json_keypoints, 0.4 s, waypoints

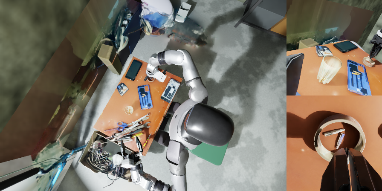R 265 -207 42, 0 -1 -100, 8 100 -1, 2. L 201 193 191, 65 -76 -1, -71 -62 34, 77. Camera 173 94 933, 9 -19 -98, -90 -44 0
{"right": {"points": [265.4, -206.4, 162.2, 264.0, -218.3, 42.3, 265.7, -196.0, 42.1]}, "left": {"points": [122.6, 283.8, 191.6, 166.4, 163.0, 207.6, 235.6, 223.0, 174.1]}}

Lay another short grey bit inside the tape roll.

{"right": {"points": [264.3, -205.7, 147.3, 263.3, -216.9, 27.4, 264.8, -197.0, 27.2]}, "left": {"points": [122.9, 284.0, 191.5, 166.4, 162.9, 207.7, 236.1, 223.3, 173.9]}}
